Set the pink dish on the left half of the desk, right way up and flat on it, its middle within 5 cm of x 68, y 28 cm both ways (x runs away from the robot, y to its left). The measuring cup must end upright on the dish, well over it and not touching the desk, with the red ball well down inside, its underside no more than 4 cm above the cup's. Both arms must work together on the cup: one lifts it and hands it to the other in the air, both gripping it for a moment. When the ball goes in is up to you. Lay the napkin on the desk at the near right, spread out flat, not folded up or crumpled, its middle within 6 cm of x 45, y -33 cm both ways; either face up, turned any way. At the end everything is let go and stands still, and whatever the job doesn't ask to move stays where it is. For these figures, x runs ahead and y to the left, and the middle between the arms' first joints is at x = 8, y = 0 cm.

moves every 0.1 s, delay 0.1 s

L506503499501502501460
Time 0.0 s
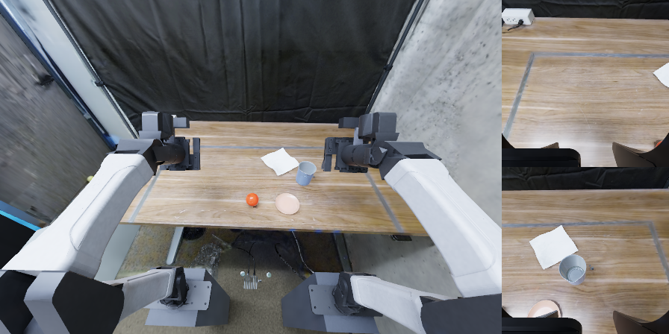C547 R566607350500567574600501498074 L441610353500567574600500500074

L513505497502505502460
L525511494503509505460
L534519490503512507480
L531522490502511508500
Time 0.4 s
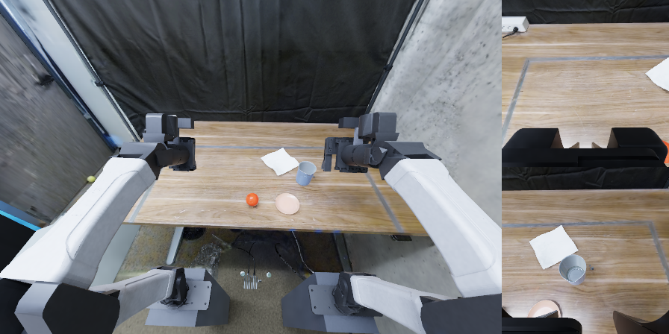C547 R566607350500567574600501498074 L449610351506564577600502491019

L530522491503511509500
L529520493505511510500
L530519493505511510500
L531520493505511510500
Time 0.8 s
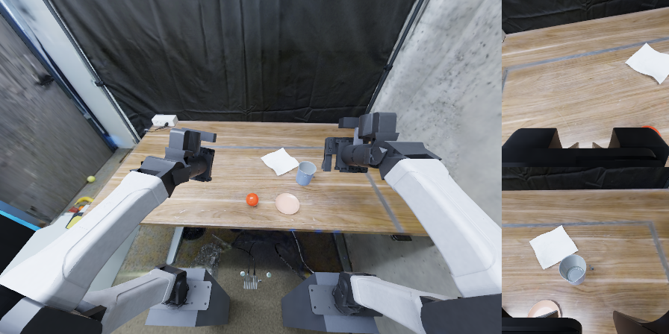C547 R566607350500567574600501498074 L461616348513562578597509476018

L531520493506511510500
L529520493506511510500
L530520493506511510500
L530519494507511510500
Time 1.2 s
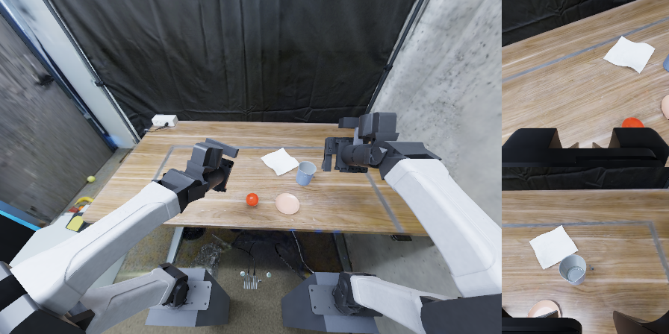C547 R566607350500567574600501498074 L473621345520559578591518463018

L530519495507511510500
L531523494506511511500
L531526494505511512500
L530526494505511511500
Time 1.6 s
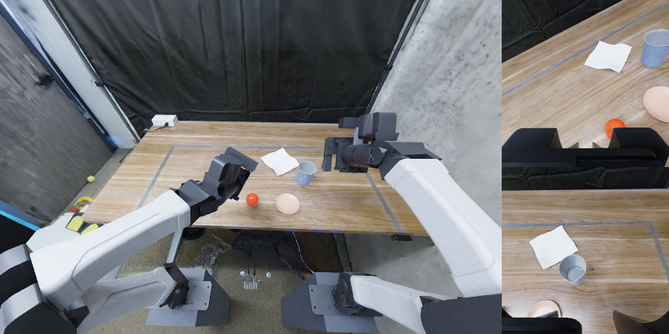C547 R566607350500567574600501498074 L486624342528554579583527452018

L531527494505511512500
L531526494506512512500
L531525494506512511500
L531526492506512511500
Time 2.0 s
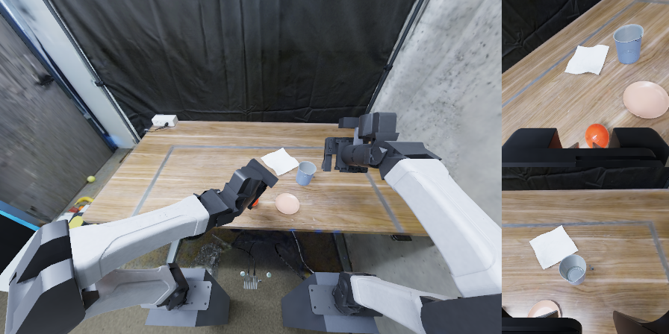C547 R566607350500567574600501498074 L499629339536552577572537442018

L532526492506512512500
L531525492506512511500
L531526492506512512500
L532524493507513511500
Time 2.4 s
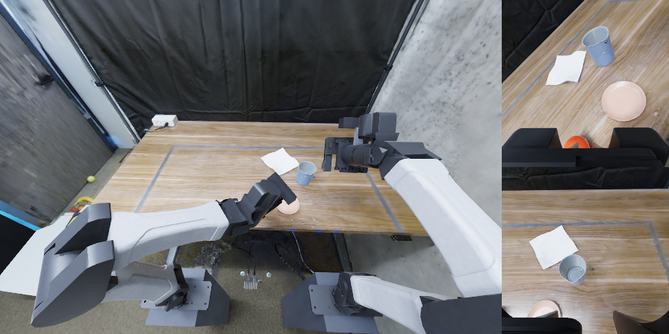C547 R566607350500567574600501498074 L510635336543551574560546434018

L532523493507513511500
L534521493508513511500
L537518494508514510500
L538514495508513508500
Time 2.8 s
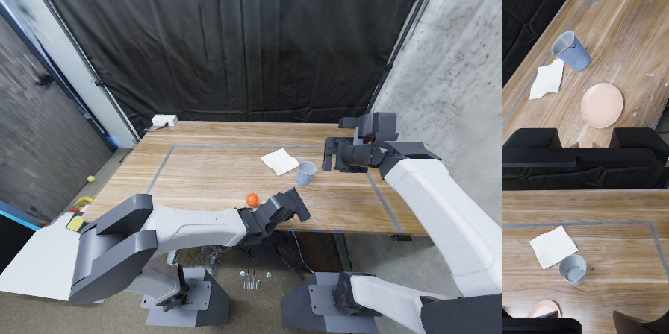C547 R566607350500567574600501498074 L521643332548553570544555429018

L535512496508512507500
L529511496507511507500
L524511497506509507500
L519511497505508506500
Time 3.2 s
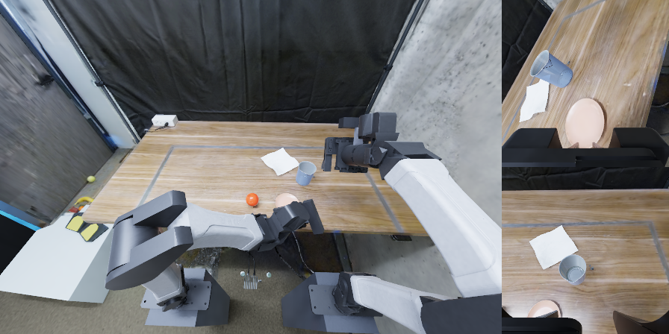C547 R566607350500567574600501498074 L532645330554551567533561428018

L516511497504507506500
L513510497503506505500
L511510497502505505500
L510511497502505505500
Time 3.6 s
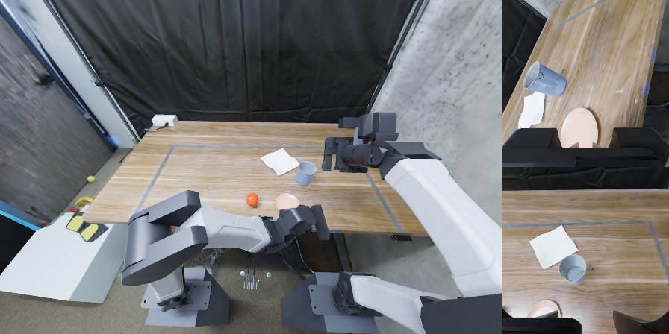C547 R566607350500567574600501498074 L536646329556550566527564428018

L510512497502505505500
L510513496501505505500
L509513496501505505500
L506511496501504504500
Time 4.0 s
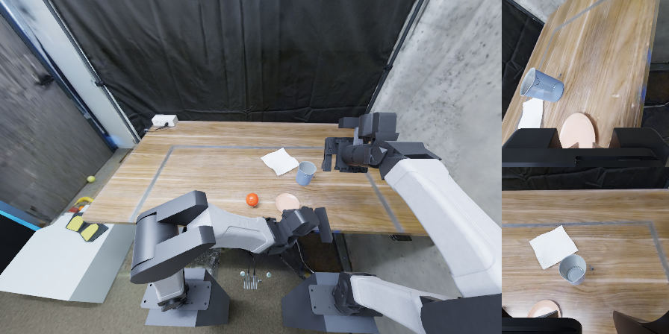C547 R566607350500567574600501498074 L539647329557550565524566429018

L504510497500503503500
L502510498500502503500
L501510498500502503500
L501510498500502504500
